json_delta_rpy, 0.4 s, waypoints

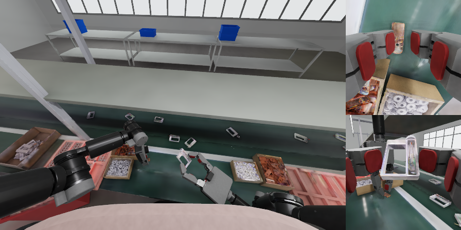R 349 -68 237, 60 78 16, 79 -61 -2, 32. L 422 194 25, 0 -2 -100, -96 -27 0, 33. Base. Camera 80 2 881, 69 -1 -73, 0 -100 1

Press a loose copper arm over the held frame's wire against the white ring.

{"right": {"position": {"x": 0.2, "y": 0.2, "z": 0.0}, "rotation": {"roll": 0.5, "pitch": 0.3, "yaw": -0.2}, "grip": 0.22}, "left": {"position": {"x": 1.5, "y": 0.3, "z": 0.1}, "rotation": {"roll": -0.2, "pitch": -0.1, "yaw": -2.2}}}
